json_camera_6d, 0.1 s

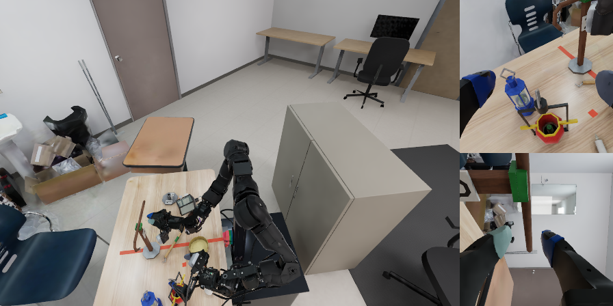R -368 300 975, -99 -11 11, 1 -75 -66, 33. L -191 432 790, -94 -5 34, 33 -47 82, 100. Camera 1116, 0 -75 -66
{"right": {"position": [-0.368, 0.300, 0.975], "rotation": [-0.160, 0.655, -0.739, 0.008, -0.747, -0.664], "gripper": 0.033}, "left": {"position": [-0.191, 0.432, 0.790], "rotation": [-0.119, -0.882, -0.455, 0.327, -0.468, 0.821], "gripper": 0.100}}

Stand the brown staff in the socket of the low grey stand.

{"right": {"position": [-0.390, 0.298, 0.977], "rotation": [-0.158, 0.653, -0.741, 0.009, -0.749, -0.662], "gripper": 0.032}, "left": {"position": [-0.191, 0.430, 0.792], "rotation": [-0.120, -0.881, -0.457, 0.331, -0.469, 0.819], "gripper": 0.100}}
